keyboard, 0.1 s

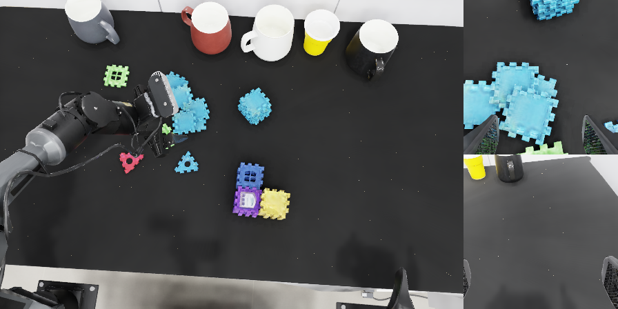R 301 597 -24, 19 44 88, 97 2 -22, 100. L -114 740 286, 55 80 26, 35 6 -94, 64. Camera 798, 0 96 28, 100 0 0

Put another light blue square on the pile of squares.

L> a2 w5 e2
